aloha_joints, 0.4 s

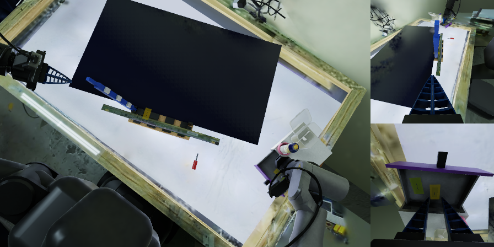R joints -97 -72 98 -64 72 -67 -70, 511 -381 26, 17 -2 -98, 13 99 0, 29. L joints 78 89 69 -91 -13 -80 5, 271 396 186, 41 -75 -53, -88 -48 1, 0. Camera 249 -66 927, 18 9 -98, 60 -80 4
[1.357, 1.556, 1.207, -1.581, -0.235, -1.392, 0.093, 0.00, -1.688, -1.263, 1.704, -1.122, 1.261, -1.177, -1.223, 0.29]

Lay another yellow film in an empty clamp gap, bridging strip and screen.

[1.357, 1.556, 1.207, -1.581, -0.235, -1.392, 0.093, 0.00, -1.674, -1.255, 1.707, -1.120, 1.264, -1.162, -1.222, 0.25]
